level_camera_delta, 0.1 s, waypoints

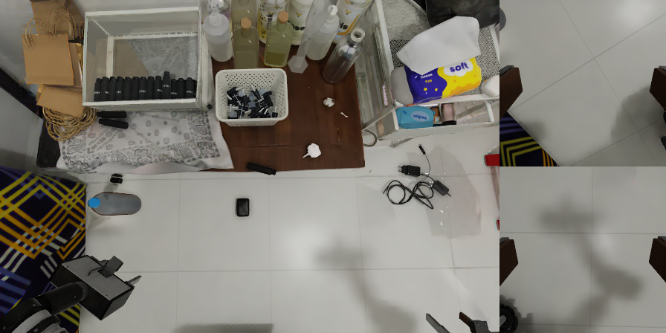R 468 680 -262, -3 96 26, 100 3 3, 74. L -329 735 -165, 9 100 1, 85 -7 -52, 74. Base. Camera 816, 0 99 15, 100 0 0

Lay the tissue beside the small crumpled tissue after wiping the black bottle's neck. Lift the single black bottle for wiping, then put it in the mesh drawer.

L609495491506547492500 B500500500
